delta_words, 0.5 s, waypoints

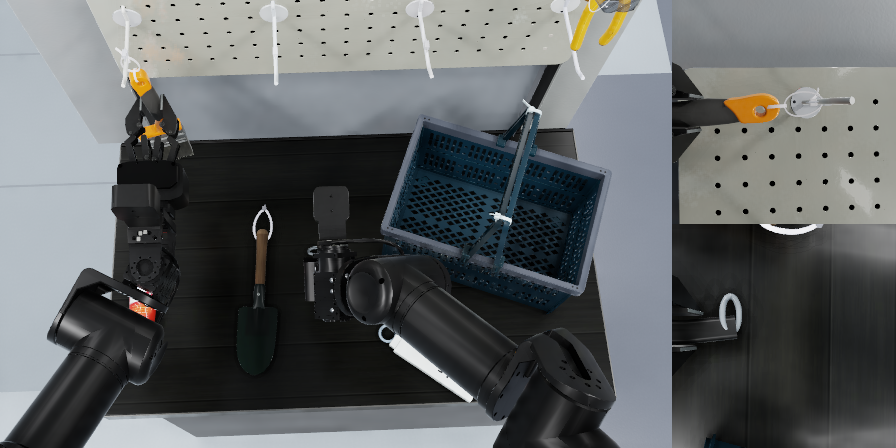R -13 1165 355, -4 94 34, 99 0 12, 21. L -235 891 494, -4 -14 99, 100 0 4, 21. Camera 1186, 0 94 35, 100 0 0

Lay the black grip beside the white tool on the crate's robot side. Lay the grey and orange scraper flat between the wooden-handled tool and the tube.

R up 51 near 8 tipaway 0 close 21 L up 17 near 24 tipaway 0 close 21
